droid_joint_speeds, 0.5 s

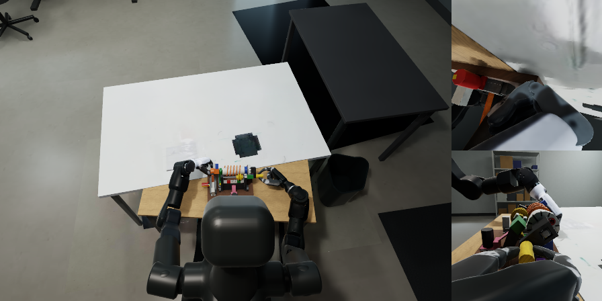R joints -28 -9 -21 20 -11 5 55, 496 -148 81, -2 100 1, 100 2 1, 16, tips -22 108 163, -23 145 179, -27 98 112, -47 103 114, -64 103 107. L joints -50 16 -11 34 42 8 -54, 544 89 21, -37 -74 -56, 93 -27 -26, 0, tips 47 118 155, 48 146 158, 42 111 103, 62 113 95, 77 117 89. Camera -90 27 1272, 52 -1 -85, -1 -100 0

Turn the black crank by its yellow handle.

[-0.04, -0.06, 0.08, -0.24, 0.05, 0.30, -0.03, 1.00, 0.000, 0.000, 0.000, 0.000, 0.000, 0.000, 0.000, 0.000, 0.000, 0.000, 0.000, 0.000, 0.000, 0.000, 0.000, 0.00, 0.00, 0.00, -0.01, 0.00, 0.01, 0.00, 1.00, 0.000, 0.000, 0.000, 0.000, 0.000, 0.000, 0.000, 0.000, 0.000, 0.000, 0.000, 0.000, 0.000, 0.000, 0.000]
